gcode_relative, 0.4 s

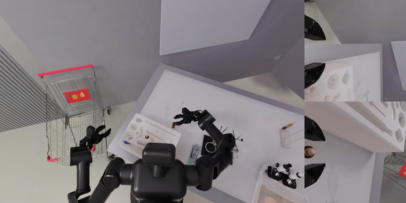R 516 -158 136, 13 72 -68, 98 -18 -1, 44. L 365 396 297, 75 -40 -52, -47 -88 1, 45. Camera -127 19 1478, 53 2 -85, 2 -100 -1

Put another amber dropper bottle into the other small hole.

T1 G91 G1 X0.1 Y0.3 Z-9.7 A0.1 B-0.3 C0.4 S44.3
T2 G91 G1 X0.0 Y0.0 Z0.0 A0.0 B0.0 C0.0 S45.7
